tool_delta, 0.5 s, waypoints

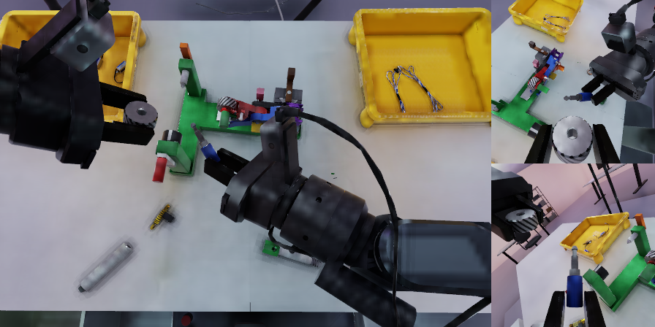R -42 360 112, -84 19 52, 53 53 66, 16. L -120 281 139, 71 69 12, 33 -18 -93, 36. Camera 602, 0 96 29, 100 0 0

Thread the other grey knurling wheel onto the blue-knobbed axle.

R500500500500500500484 L510500531487528457464
